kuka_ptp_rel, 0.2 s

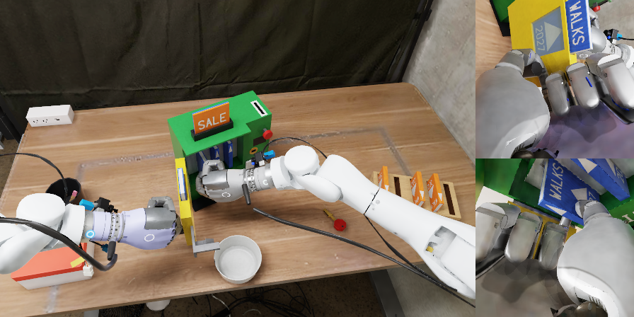R joints -17 -32 -54 -92 -147 21 -36, 607 73 130, 91 33 -26, 32 -94 -5, 8, tips -57 -152 226, -55 -169 227, -30 -142 132, -9 -145 129, 10 -152 121. L joints -67 74 160 -109 109 12 45, 480 176 163, 83 -27 -48, -31 -95 0, 0, tips -46 170 207, -49 177 211, -24 157 120, -4 160 116, 15 165 107. Camera 35 94 876, 62 -11 -77, -18 -98 0

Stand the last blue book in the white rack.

R: PTP_REL {A1 0.05, A2 0.00, A3 0.00, A4 -0.03, A5 0.04, A6 0.06, A7 0.02}
R: GRIP(0.0)
